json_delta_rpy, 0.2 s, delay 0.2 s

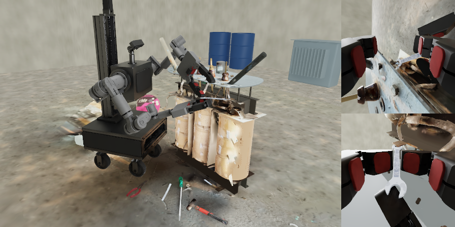R 646 -100 696, 93 6 37, -8 100 2, 2. L 606 -132 781, 69 -49 -53, -50 20 -84, 106. Camera 945 -1737 1199, -32 88 -34, 94 34 0

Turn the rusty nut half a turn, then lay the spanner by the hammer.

{"right": {"position": {"x": 0.7, "y": 1.6, "z": -0.7}, "rotation": {"roll": 0.0, "pitch": 0.0, "yaw": -1.4}, "grip": 0.00}, "left": {"position": {"x": -2.1, "y": 1.1, "z": -0.4}, "rotation": {"roll": 0.7, "pitch": -0.2, "yaw": -0.1}}}
